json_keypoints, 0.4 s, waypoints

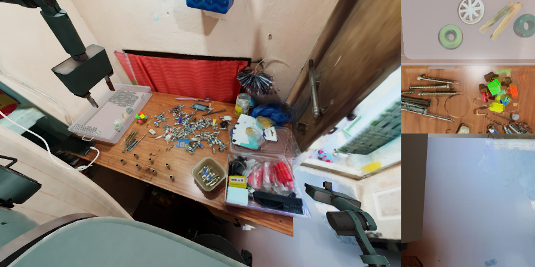R 598 -408 -308, 58 -2 -81, 0 -100 2, 86. L 520 525 179, -1 25 -97, 100 5 0, 86. Base. Head 20 55. Camera 257 19 467, 53 27 -80, 32 -94 -10
{"right": {"points": [527.7, -406.5, -210.8, 598.0, -355.4, -309.0, 597.6, -461.4, -307.3]}, "left": {"points": [521.3, 494.4, 294.7, 572.8, 527.7, 178.8, 467.0, 522.0, 178.6]}, "base": [0.0, 0.0, 0.000], "head": [0.349, 0.960]}

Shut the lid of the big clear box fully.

{"done": true}
